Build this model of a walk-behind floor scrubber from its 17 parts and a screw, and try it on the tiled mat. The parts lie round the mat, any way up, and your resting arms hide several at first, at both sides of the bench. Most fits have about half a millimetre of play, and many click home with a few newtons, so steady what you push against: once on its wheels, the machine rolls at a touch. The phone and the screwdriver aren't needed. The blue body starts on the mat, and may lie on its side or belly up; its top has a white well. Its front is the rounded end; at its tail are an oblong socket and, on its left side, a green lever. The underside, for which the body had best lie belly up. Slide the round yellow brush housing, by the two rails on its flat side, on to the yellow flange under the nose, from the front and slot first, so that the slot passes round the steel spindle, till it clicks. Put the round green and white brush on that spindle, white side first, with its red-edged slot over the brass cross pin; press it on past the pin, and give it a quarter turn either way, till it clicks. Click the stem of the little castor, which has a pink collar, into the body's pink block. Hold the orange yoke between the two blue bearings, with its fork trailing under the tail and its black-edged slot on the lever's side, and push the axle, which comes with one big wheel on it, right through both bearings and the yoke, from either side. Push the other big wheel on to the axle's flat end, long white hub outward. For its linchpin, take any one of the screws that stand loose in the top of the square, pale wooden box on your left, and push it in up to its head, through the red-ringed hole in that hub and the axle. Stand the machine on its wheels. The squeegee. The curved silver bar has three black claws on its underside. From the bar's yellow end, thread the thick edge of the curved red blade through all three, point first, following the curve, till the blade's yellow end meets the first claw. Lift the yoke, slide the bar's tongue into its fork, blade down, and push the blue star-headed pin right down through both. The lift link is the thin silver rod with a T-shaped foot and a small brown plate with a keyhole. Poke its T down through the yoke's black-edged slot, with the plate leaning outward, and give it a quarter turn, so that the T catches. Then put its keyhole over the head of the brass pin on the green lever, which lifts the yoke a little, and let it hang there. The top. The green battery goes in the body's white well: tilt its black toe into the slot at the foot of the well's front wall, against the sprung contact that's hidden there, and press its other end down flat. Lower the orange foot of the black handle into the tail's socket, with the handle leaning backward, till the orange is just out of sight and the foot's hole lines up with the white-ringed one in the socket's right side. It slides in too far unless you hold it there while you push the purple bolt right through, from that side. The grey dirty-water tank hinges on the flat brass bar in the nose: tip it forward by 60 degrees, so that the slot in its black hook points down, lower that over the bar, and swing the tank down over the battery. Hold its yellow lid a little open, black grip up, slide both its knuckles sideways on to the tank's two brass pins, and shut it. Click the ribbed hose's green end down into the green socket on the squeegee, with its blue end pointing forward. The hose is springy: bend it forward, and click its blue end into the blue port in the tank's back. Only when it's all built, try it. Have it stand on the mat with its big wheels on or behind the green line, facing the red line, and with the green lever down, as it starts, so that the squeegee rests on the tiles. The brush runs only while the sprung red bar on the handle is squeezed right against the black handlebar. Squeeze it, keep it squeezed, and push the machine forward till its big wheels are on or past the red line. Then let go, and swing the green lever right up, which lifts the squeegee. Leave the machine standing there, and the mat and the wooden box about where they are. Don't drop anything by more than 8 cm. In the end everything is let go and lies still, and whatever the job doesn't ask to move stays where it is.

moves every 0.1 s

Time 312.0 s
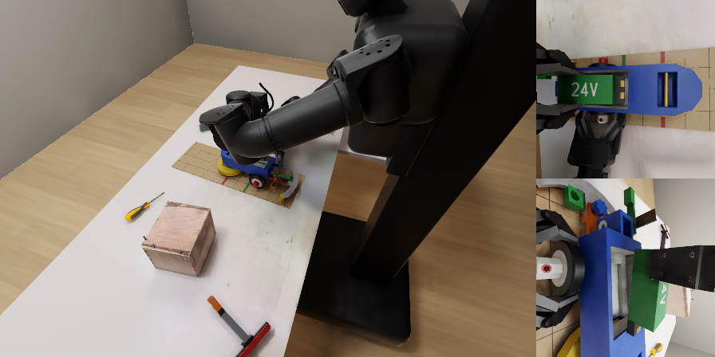C547 R495707452466548419409505541072e578629513 L491678445514599494543500590040e481599368

L500505500e495488503
L497503498
L499504499
L500504500
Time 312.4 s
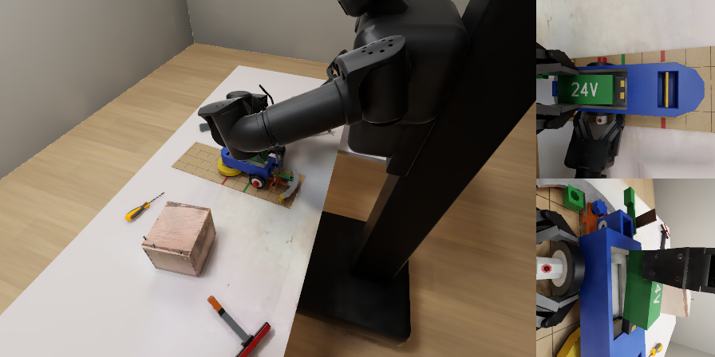C547 R495707452466548419409505541072e578629513 L491679445514599493543500590040e480596370

L500504500
L500505499e498495501
L500505499e498494502
L498504499
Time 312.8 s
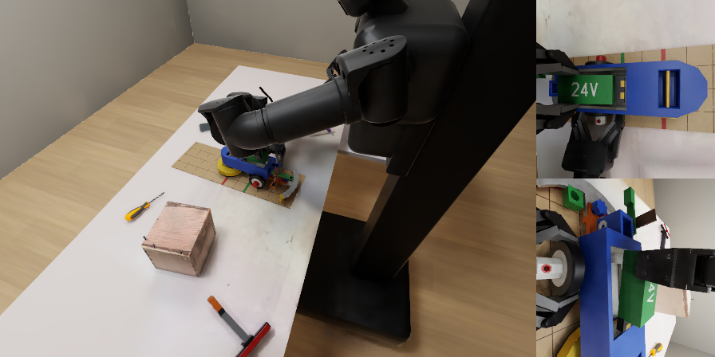C547 R495707452466548419409505541072e578629513 L491681445514599493543500590040e480595371

L499504499
L500504499
L500505499
L501505500
